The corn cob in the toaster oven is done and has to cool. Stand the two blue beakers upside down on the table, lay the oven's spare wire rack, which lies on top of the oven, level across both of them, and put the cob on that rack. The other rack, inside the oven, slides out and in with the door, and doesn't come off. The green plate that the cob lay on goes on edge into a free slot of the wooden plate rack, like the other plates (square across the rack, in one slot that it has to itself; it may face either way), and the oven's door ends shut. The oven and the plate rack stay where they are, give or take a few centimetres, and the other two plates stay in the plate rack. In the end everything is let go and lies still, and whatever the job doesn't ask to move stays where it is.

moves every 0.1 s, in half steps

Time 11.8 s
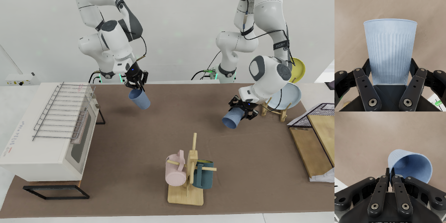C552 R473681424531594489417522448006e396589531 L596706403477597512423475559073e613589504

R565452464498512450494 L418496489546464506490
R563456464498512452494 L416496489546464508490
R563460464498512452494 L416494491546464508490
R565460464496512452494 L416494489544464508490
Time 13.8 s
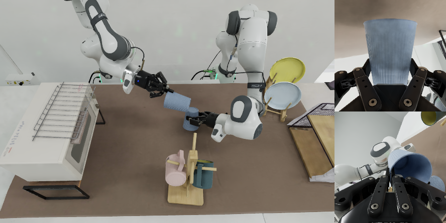C552 R511654396591515461470589465006e399587506 L534704401430545556430471435073e598611463

R516474501496498494494 L425476485546462512490
R514480501496498496494 L424476487546462512490
R510486500 L426476487546462510490
R506494500 L428480489544462510490
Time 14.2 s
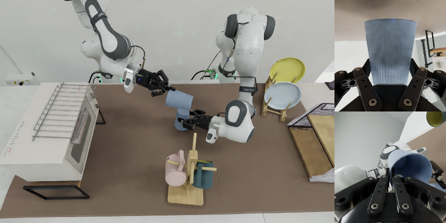C552 R513651396591512461472589463006e399587506 L521702400420531551443486419073e597614461

L430484489542462508490
L448504490532468507490
L464520493524476505490
L480528493516482505490
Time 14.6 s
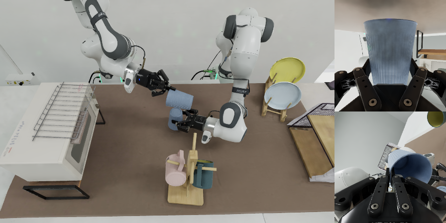C552 R513650396591512461473589463006e399587506 L514704400414523545453497412073e595615460

L490528492510486504490
L494522490506490504490
L496514490504492506490
L496510488502492506490
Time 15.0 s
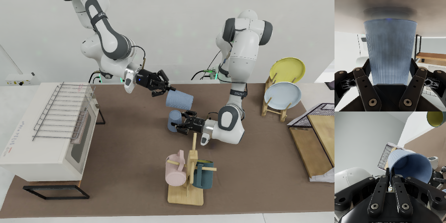C552 R513651396591512461472589463006e400587505 L513710400413521544455502410073e595618458

L496502488500492506490
L497502486498492506490
L497502486498494506490
L497506486498494508490
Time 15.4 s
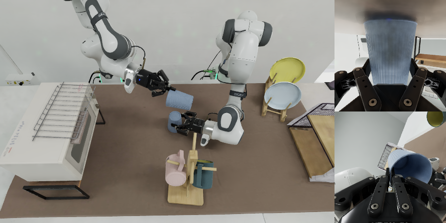C552 R513651396591512461472589463006e400587505 L513712400412521543456503410073e594618458

L496504488498494508490
L497500486496494508490
L497498486496494506490
L499498486496494506490
L499498486496494506490
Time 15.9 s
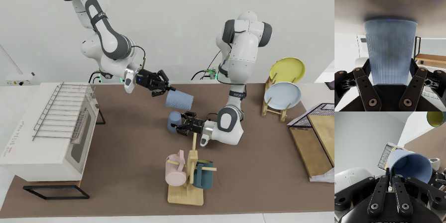C552 R513651396591512461472589463006e400587505 L513713400412521543456502410073e594619457

L499498486496494506516
L498498488498496506516
L500498492498496504516
L502498494500498504511
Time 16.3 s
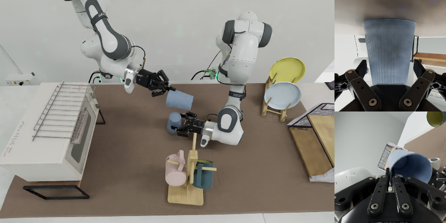C552 R513651396591512461472589463006e400587505 L512713399411519541458500409088e595619457

L502496498
L500496500
L500496502
L500496502
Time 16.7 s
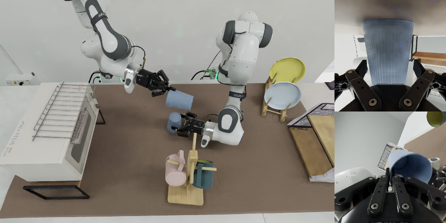C552 R513651396591512461472589463006e400587505 L512713398411519541459500409088e595620457

hold
hold
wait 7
L524496489
L549490478
